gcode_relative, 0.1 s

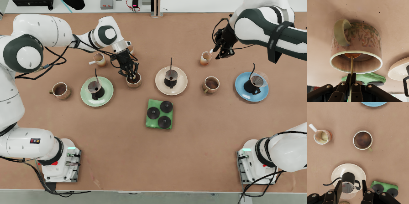R 421 -272 314, -4 17 -98, -98 -19 1, 40. L 404 142 81, -64 -37 -68, 52 -85 -2, 6. Camera -92 12 1041, 35 1 -94, 1 -100 -1

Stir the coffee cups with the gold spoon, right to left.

T1 G91 G1 X1.2 Y0.9 Z0.7 A0.0 B0.0 C0.0 S40.0
T2 G91 G1 X2.4 Y-6.2 Z0.0 A0.0 B-0.2 C0.0 S0.0
